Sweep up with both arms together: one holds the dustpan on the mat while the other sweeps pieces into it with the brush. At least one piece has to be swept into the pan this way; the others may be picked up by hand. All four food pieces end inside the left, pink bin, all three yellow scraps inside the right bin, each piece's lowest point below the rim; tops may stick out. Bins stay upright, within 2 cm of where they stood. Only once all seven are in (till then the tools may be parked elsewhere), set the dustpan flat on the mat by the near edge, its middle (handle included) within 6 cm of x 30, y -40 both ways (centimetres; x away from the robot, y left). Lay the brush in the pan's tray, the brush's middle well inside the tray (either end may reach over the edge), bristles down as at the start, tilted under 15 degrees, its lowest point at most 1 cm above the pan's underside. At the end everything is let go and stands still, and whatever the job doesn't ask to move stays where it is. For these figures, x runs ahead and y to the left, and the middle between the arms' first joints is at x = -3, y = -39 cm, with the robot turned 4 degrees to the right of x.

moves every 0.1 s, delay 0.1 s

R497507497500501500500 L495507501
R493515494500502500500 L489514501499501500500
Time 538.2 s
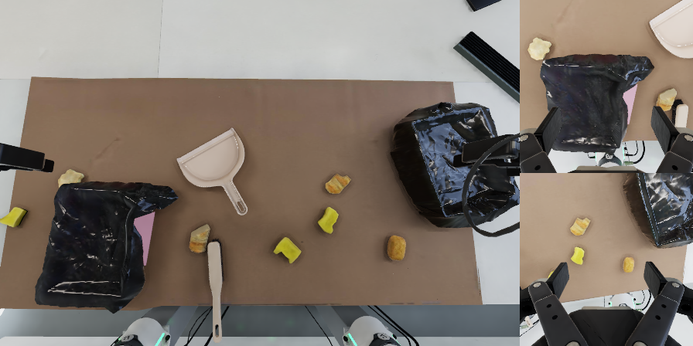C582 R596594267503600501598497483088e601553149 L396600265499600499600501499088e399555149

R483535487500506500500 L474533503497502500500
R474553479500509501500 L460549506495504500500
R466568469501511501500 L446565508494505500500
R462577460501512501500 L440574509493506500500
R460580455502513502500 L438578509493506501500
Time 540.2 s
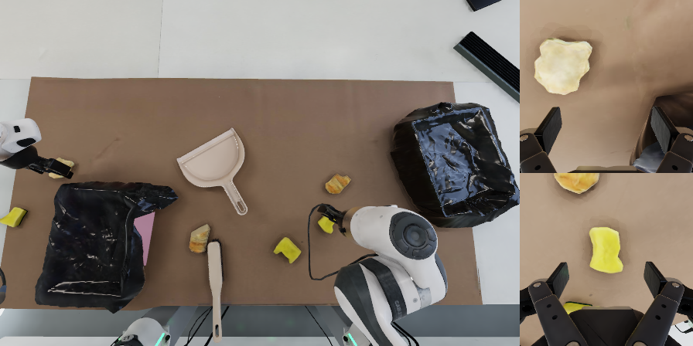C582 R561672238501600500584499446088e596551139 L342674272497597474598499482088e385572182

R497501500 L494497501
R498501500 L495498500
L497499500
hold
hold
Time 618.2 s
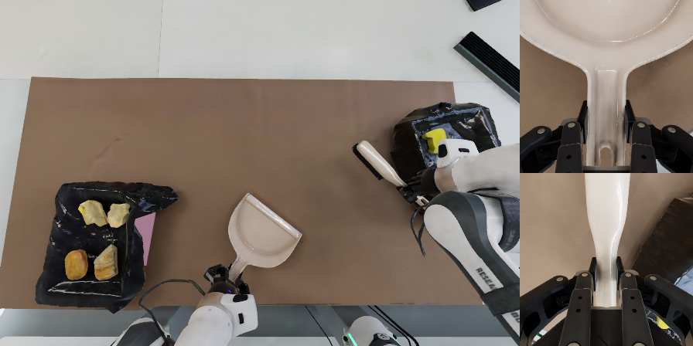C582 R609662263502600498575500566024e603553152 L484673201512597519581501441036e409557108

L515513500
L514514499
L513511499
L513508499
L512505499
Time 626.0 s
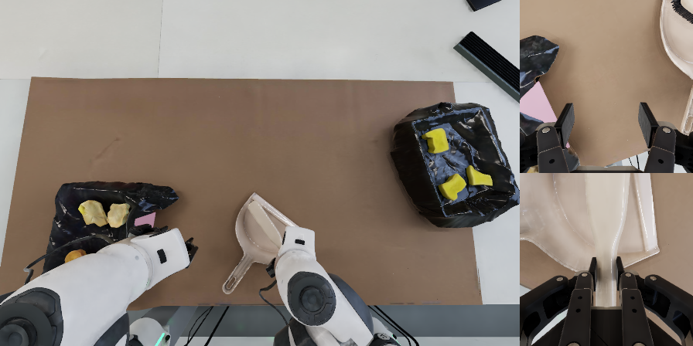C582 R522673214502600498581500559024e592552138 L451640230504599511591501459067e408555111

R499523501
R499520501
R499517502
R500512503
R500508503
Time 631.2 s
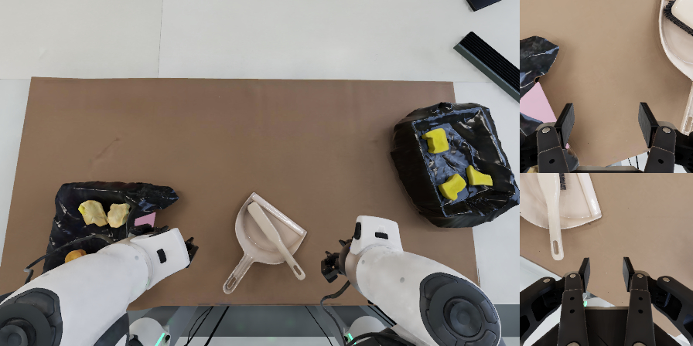C582 R550643222502600498581500559042e603552119 L451640231504599511591501460067e408555111

hold
R499498501
hold
hold
hold
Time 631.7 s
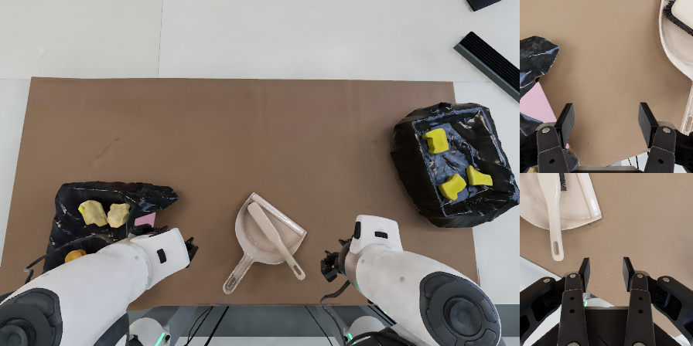C582 R550643222502600498581500559042e603552119 L451640231504599511591501460067e408555111

hold
hold
hold
hold
hold
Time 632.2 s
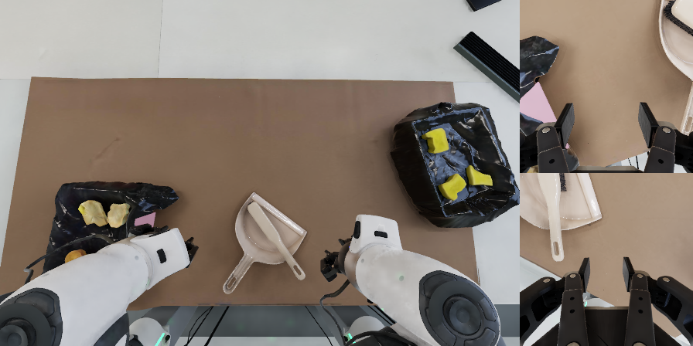C582 R549643222502600498581500559042e603552120 L451640231504599511591501460067e408555111

hold
hold
hold
hold
hold
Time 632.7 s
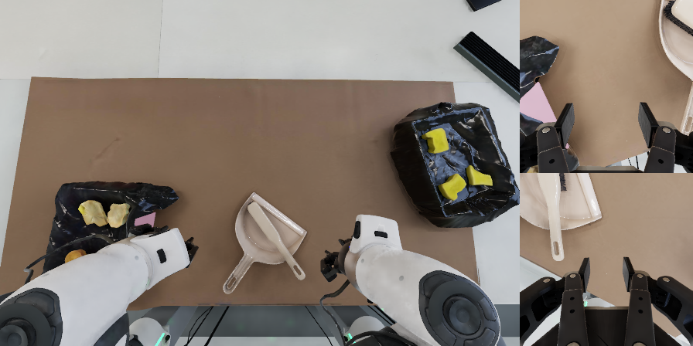C582 R550643222502600497581500559042e603552120 L451640231504599511591501460067e408555111

hold
hold
hold
hold
hold
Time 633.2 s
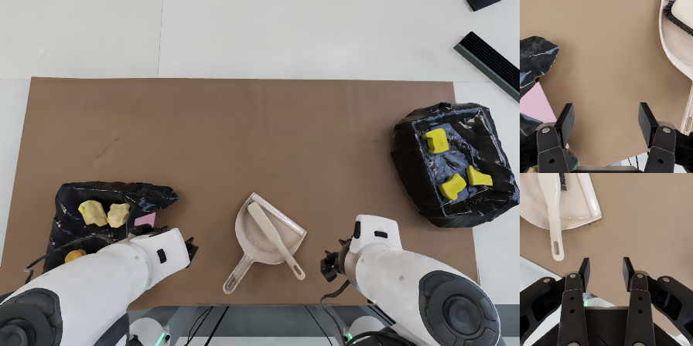C582 R550643222502600497581500559042e603552120 L451640231504599511591501460067e408555111

done
